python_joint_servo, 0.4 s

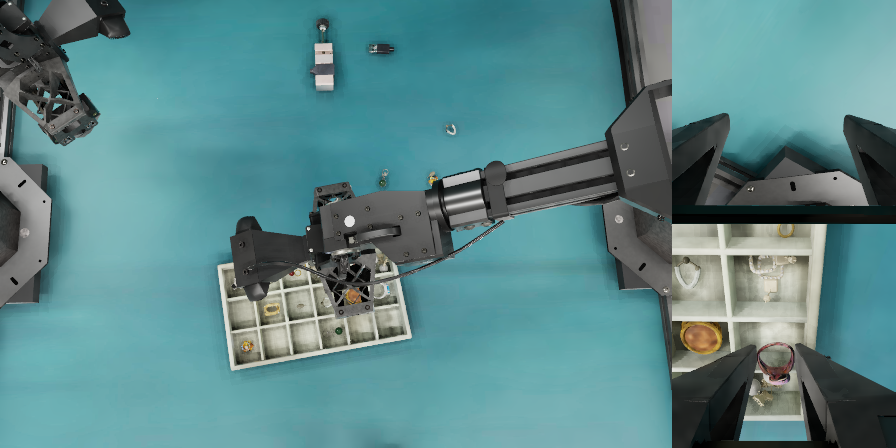R joints 5 27 2 0 63 -3, -47 -22 42, 0 -3 -100, 99 15 -1, 19. L joints 43 -22 49 0 64 7, 139 314 109, -1 1 -100, -81 -59 0, 63. Camera -152 -8 794, 20 0 -98, -2 -100 0
right.servo_j([0.090, 0.474, 0.027, 0.004, 1.093, -0.046])
right.gripper.move(0.019)
left.servo_j([0.743, -0.387, 0.852, -0.001, 1.119, 0.118])
left.gripper.move(0.063)

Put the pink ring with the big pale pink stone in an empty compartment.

right.servo_j([0.088, 0.484, 0.036, 0.003, 1.068, -0.047])
right.gripper.move(0.008)
